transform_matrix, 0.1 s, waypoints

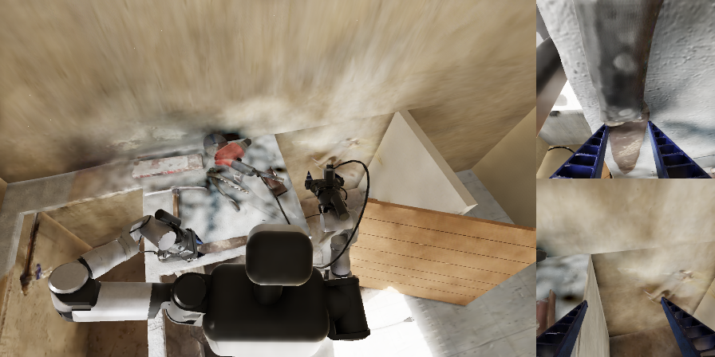R 539 -228 138, 96 12 -25, 12 -99 0, 90. L 240 253 16, 12 -30 -95, 96 26 4, 47. Camera -150 15 1124, 55 -2 -83, 0 -100 3
right matrix: 0.244 0.122 0.962 0.539 0.035 -0.993 0.117 -0.228 0.969 0.005 -0.246 0.138; gripper: 0.090
left matrix: -0.236 0.964 0.122 0.240 0.918 0.262 -0.297 0.253 -0.318 0.042 -0.947 0.016; gripper: 0.047

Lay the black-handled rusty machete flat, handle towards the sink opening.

right matrix: 0.233 0.122 0.965 0.537 0.031 -0.993 0.118 -0.211 0.972 0.003 -0.235 0.144; gripper: 0.063
left matrix: -0.236 0.964 0.123 0.241 0.919 0.262 -0.295 0.254 -0.317 0.044 -0.947 0.016; gripper: 0.065
